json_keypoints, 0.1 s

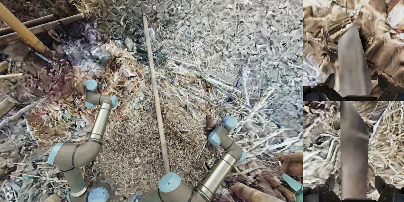R 750 -356 115, -14 -6 -99, -36 93 -1, 79. L 686 696 75, 14 42 -90, -94 -24 -26, 88. Camera 515 53 1327, 20 10 -97, 44 -90 0
{"right": {"points": [767.1, -348.3, 233.2, 767.8, -402.1, 115.0, 732.2, -309.4, 114.3]}, "left": {"points": [668.7, 645.9, 182.6, 635.6, 683.0, 60.9, 736.3, 708.5, 88.7]}}

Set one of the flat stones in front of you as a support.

{"right": {"points": [764.2, -350.6, 216.1, 764.6, -404.2, 97.9, 729.2, -311.9, 97.2]}, "left": {"points": [671.4, 652.2, 168.1, 638.6, 689.5, 46.4, 739.3, 714.9, 74.6]}}
